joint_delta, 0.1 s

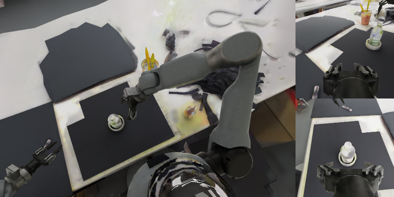R joints -127 -63 77 111 91 -22 -16, 388 46 182, 4 53 -85, 100 -9 -1, 100. L joints 12 13 62 -90 -64 -15 51, 382 440 134, 50 -64 -59, -79 -62 0, 39. Camera 99 31 1056, 33 -15 -93, -42 -91 0

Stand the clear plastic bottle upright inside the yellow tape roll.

done
